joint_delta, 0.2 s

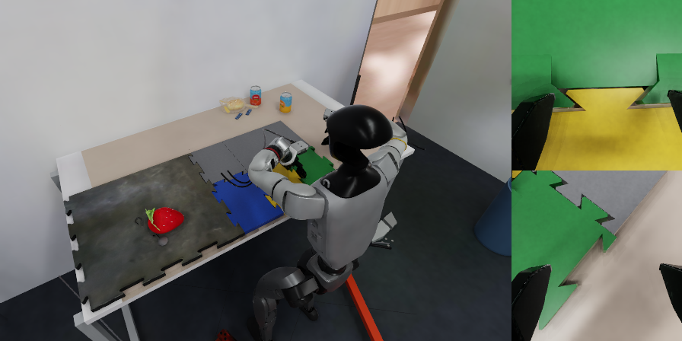R joints -57 -74 41 23 43 37 56, 359 -252 91, 47 42 -78, 67 -74 1, 82. L joints -84 21 -67 22 -41 50 -48, 290 -70 39, -8 -52 -85, -99 -4 11, 83. Camera -354 467 828, 63 -35 -69, -48 -88 0

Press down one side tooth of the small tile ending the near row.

R551433479489526451537501 L525495475512496521500501
